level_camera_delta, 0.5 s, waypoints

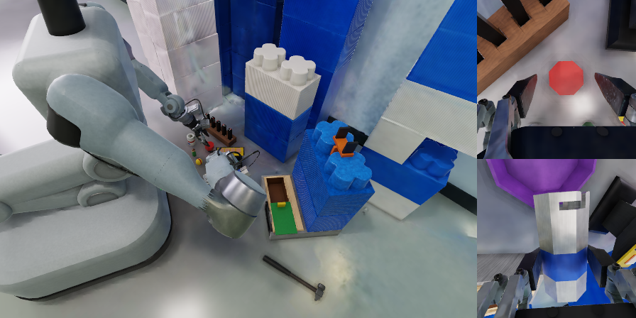R -4 922 622, 23 87 44, -45 -30 84, 52. L -169 958 881, 43 90 8, 14 2 -99, 72. Camera 1022, 0 79 62, 100 0 0

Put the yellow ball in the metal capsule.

R489505497509500477459 L476485468499536501501
